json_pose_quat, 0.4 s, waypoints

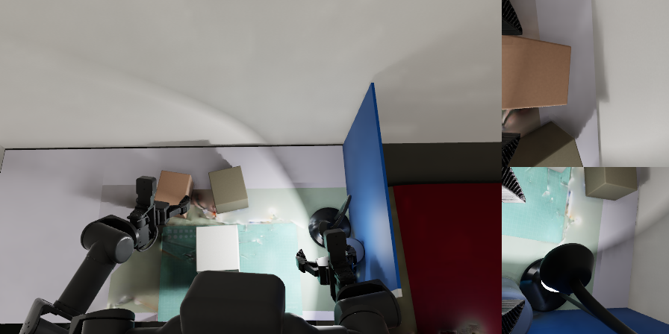R 271 -219 204, 58 10 -81, 15 -99 -1, 105. L 460 231 121, 64 -20 -74, -17 -98 12, 105. Camera 28 -30 1456, 37 0 -93, -1 -100 -1
{"right": {"position": [0.271, -0.219, 0.204], "rotation": [0.030, -0.949, -0.070, -0.306], "gripper": 0.105}, "left": {"position": [0.460, 0.231, 0.121], "rotation": [0.086, 0.932, -0.060, 0.348], "gripper": 0.105}}

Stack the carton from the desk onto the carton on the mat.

{"left": {"position": [0.480, 0.240, 0.109], "rotation": [0.027, 0.930, -0.084, 0.358]}}
